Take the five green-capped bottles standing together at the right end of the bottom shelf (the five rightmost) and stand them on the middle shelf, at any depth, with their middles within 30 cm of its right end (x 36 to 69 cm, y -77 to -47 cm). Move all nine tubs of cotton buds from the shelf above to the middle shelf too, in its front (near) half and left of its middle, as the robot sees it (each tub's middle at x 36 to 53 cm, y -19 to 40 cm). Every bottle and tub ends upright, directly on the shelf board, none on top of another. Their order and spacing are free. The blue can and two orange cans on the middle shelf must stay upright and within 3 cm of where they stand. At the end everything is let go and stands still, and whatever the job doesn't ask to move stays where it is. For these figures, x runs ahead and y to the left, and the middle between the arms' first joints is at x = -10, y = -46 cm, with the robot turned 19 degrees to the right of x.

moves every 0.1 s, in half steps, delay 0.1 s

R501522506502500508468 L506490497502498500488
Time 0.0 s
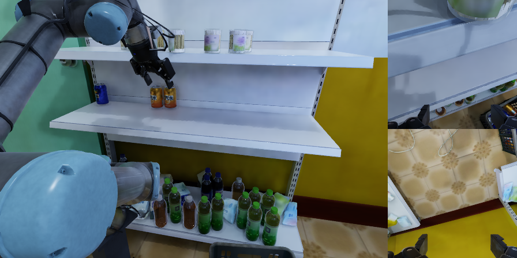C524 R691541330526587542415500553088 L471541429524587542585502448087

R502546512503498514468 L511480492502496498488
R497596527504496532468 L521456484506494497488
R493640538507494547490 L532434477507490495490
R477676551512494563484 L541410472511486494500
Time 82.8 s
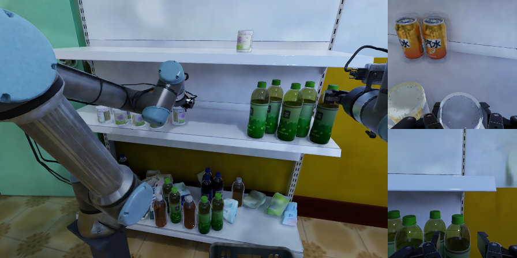C524 R607538398530507595596500470056 L483575472500563578600500500058

L498506502
L498506500
L498506498
L498506498
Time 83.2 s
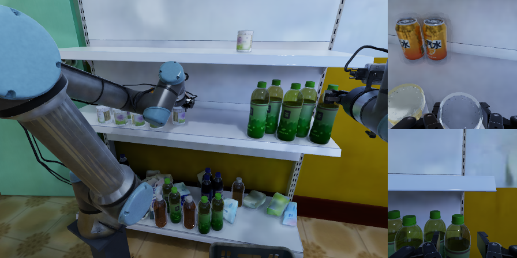C524 R607538398530507595596500470056 L482575472500563578600500500058

L498506498
L500506498
L500504498500500500514
L500504498500500500513
L501498475500502500513
L503494455500502502513
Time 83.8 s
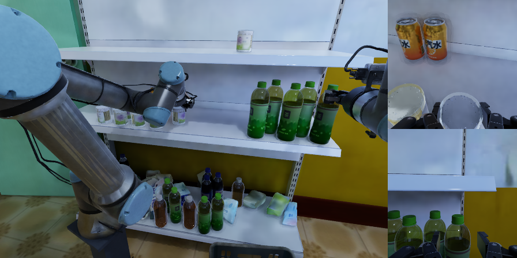C524 R607538398530507595596500470056 L483575472500563578600500500063

L516482405498512500509
L529472364498520500500
L544442339496530501500
L554416327496540501500
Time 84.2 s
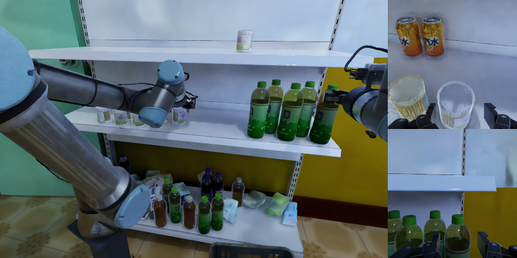C524 R607538398530507595596500470056 L485572461504563577600500495071

L558378336496542501500
L558346348496544501500
L555322365496540501508
L553306376498538500508
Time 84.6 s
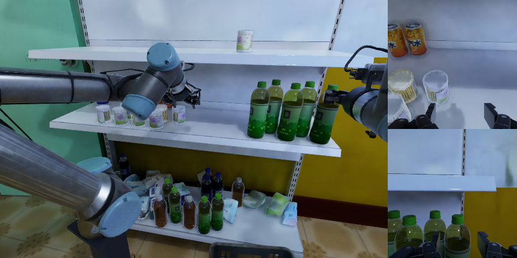C524 R607538398530507595596500470056 L493557442517565574597500478071

L554296388498536500508
L555290396498534500507
L559288407498532500500
L565288414496532503500
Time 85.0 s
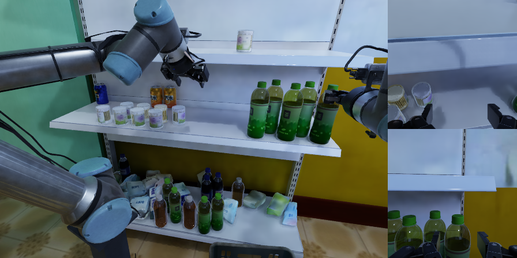C524 R607538398530507595596500470056 L500533428528566570593500463080

L578288430496530503500
L589290442496528503500
L608306477496524503500
L622324509496522503500
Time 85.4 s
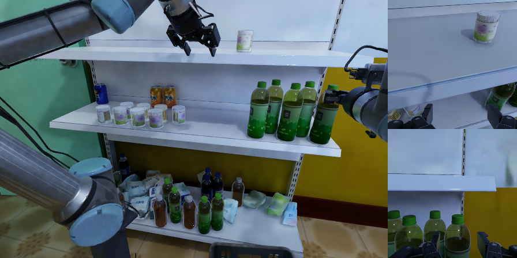C524 R607538398530507595596500470056 L509507421535567565588500453079

L634358560496516503500
L641388599496512503500
L632424623496508503500
L620450634
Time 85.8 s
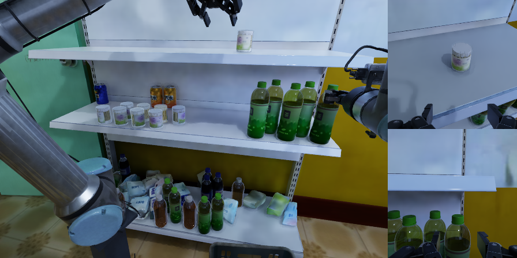C524 R607538398530507595596500470056 L525490428539569562585500447079

L595472620
L575484604498500500500
L549492572
L531496545
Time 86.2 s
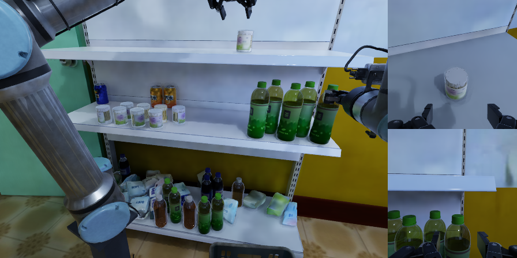C524 R607538398530507595596500470056 L536487442539569561584500446079

L517498525
L509500513
L503500506
hold
